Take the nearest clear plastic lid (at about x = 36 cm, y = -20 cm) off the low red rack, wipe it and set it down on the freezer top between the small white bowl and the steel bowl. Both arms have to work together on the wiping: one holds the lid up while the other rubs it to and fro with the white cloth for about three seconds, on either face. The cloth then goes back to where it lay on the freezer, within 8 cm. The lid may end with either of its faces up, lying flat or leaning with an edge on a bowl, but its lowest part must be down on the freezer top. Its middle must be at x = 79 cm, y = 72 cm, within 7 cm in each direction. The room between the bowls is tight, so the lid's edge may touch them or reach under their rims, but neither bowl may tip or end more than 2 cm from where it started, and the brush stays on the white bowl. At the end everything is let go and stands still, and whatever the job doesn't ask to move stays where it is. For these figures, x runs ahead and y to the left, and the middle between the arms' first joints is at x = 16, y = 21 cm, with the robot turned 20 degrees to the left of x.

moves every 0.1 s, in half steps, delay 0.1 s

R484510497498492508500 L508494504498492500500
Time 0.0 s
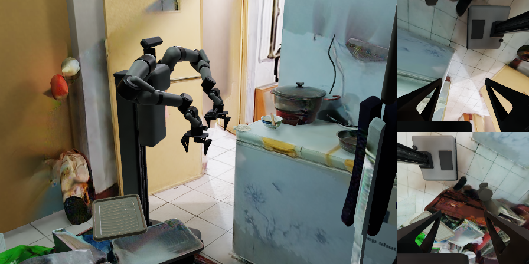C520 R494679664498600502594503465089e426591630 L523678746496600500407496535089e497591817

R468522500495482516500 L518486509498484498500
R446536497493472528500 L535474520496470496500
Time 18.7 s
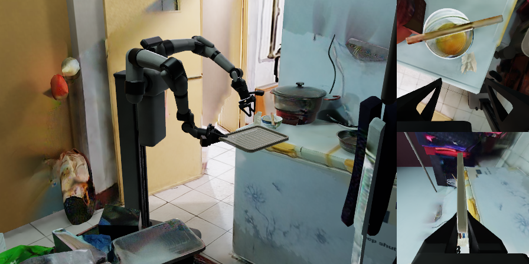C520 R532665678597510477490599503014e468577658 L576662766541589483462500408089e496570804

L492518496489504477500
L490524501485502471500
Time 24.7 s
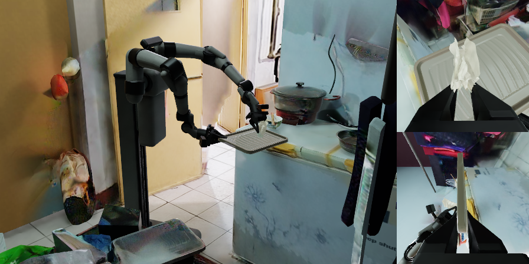C520 R531667678597512477489599503014e468577658 L575663692515574434403497475024e513580774

R502496500
R502496500
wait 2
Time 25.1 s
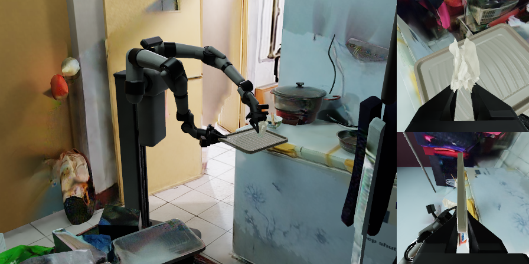C520 R532666678597511476489599503014e468577658 L575663691515574434403497475024e513580774

hold
hold
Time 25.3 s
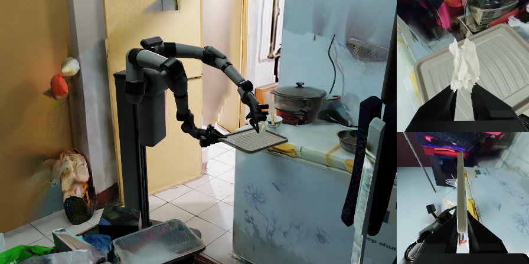C520 R532666678597511476489599503014e468577658 L575663691515574434403497475024e513580774

L485500487
L469500474
L440498451
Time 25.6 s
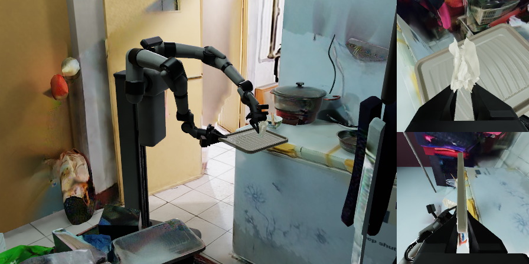C520 R532666678597511476489599502014e468577658 L574663690516574434403499474024e513580773

L419496434
L425496440
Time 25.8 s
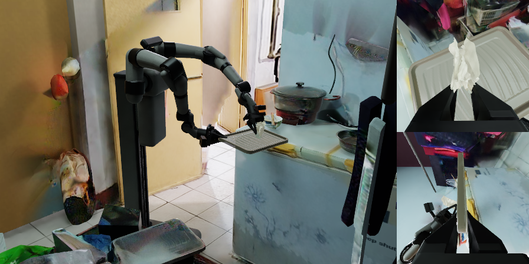C520 R532666678597511476489599502014e468577658 L567663683516573434403498474024e513580772

L442498457
L486500497
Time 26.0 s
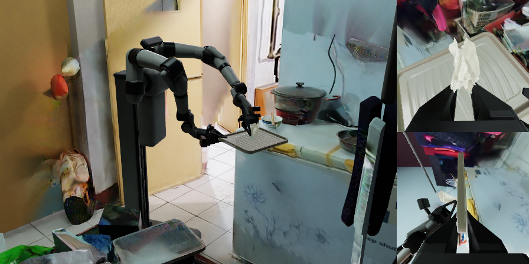C520 R532666678597511476489599502014e468577658 L562663679516573434403498475024e513579771

L515502521
L548504550
